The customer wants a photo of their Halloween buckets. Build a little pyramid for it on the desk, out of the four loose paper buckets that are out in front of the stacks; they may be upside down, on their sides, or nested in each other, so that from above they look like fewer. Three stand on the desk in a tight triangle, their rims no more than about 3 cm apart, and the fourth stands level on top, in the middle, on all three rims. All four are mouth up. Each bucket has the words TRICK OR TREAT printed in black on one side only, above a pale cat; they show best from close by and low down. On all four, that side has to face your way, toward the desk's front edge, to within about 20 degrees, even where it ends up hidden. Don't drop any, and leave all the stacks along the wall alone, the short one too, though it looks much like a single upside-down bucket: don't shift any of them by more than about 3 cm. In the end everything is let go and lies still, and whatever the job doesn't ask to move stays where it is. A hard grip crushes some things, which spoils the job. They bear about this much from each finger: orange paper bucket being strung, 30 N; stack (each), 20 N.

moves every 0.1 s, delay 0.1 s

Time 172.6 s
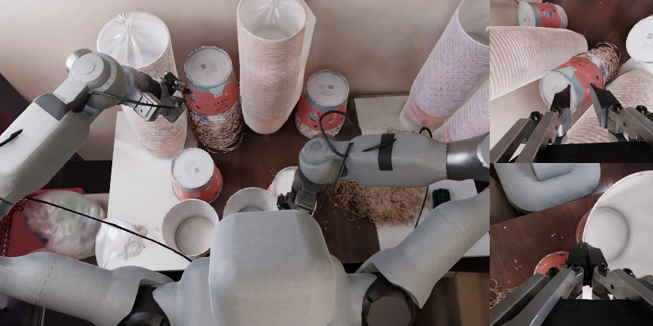C569 R522793316478596484404481522004e618679317 L465728379537583541439555443022e381671278

R499530495
R501520496
R501511499
R500505501500500500514
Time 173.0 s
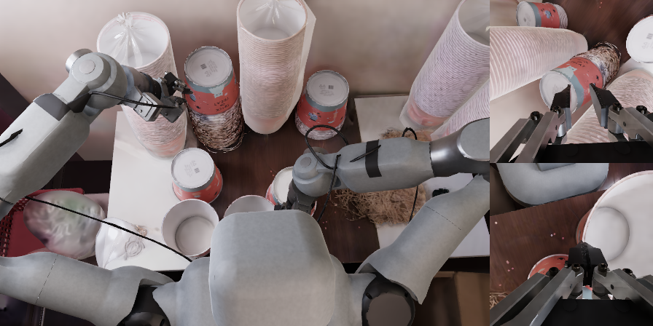C569 R522802315478596484404481520004e614681322 L465728379537583541439555443022e381671278

R500503501500500499509
R500494500500500500506
R501486500
R501483501
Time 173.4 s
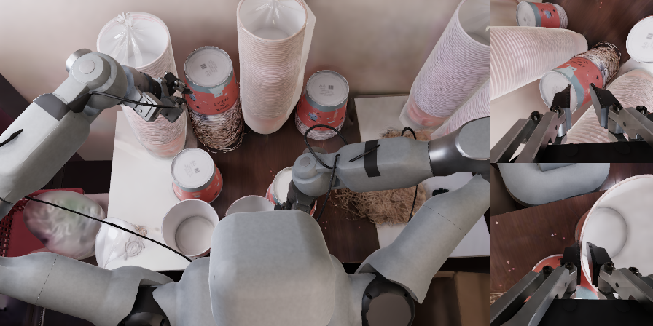C569 R522800315478596484404482520012e614680322 L465728379537583541439555443022e381671278

R501485501
R500488500
R500491500
R500493500
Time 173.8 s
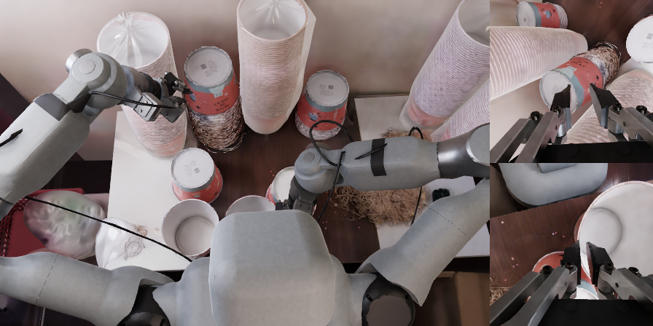C569 R523794315478596484404482520012e616678319 L465728379537583542439555443022e381671278

R501494500
R500494500
R500494500
R500494500
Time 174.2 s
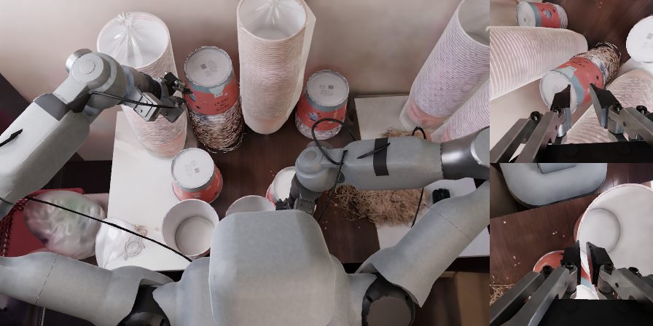C569 R523792315478596484404482520012e617677317 L465728379537583542439555443022e381671278

R500495500
R500497500
hold
hold
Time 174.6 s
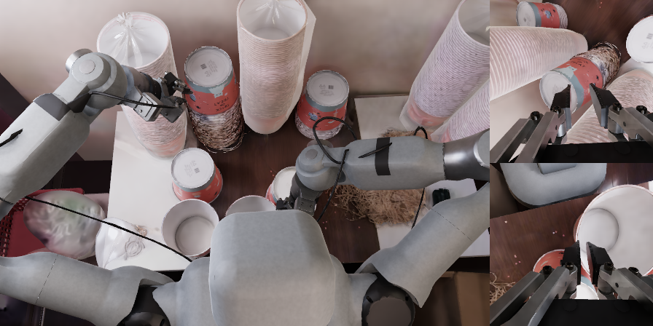C569 R523791315478596484404481520012e617676317 L465728379537583542439555443022e381671279

hold
L498514495497498503500
L495528489495495506500
L495538483493495508500
L498526487495498505500
L498526488495498505500
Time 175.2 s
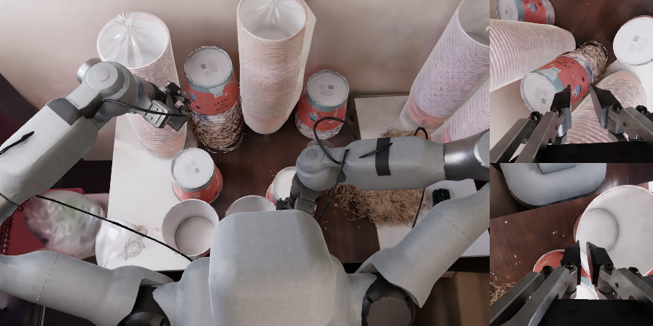C569 R523791315478596484404481520012e617676317 L463738375527588538439546435022e382669280

L495531487494495507500
L495538482493495508500
L497525487495497505500
L497526487495497505500
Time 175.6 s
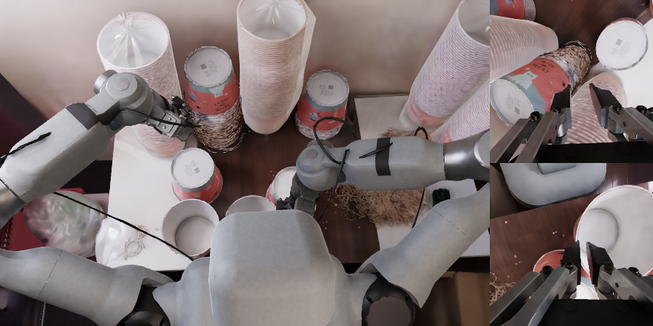C569 R523791315478596484404481520012e617676317 L461748370518592534440538429022e384668283

L495531486494496507500
L494538481493496508500
L496525487495497505500
L497525487495497505500
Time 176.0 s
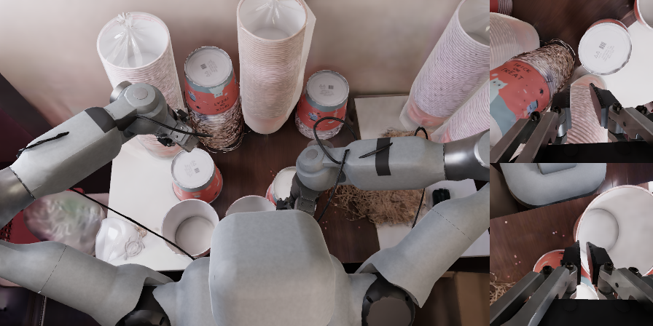C569 R523791315478596484404481520012e617677317 L458760366507596528443527423022e387666288

L495530486495496506500
L494537481494496507500
L496525486495497505500
L496524486495497505500e512494514
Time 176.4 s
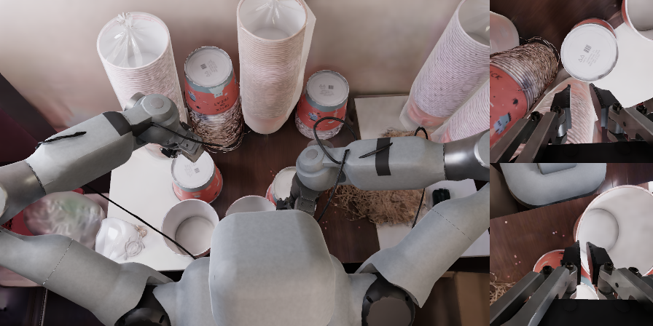C569 R523791315478596484404481520012e617676317 L457770361499597523445519418022e390665292

L494529485495496506500
L492534481494496507500
L495525485495497505500
L497521488496498504500
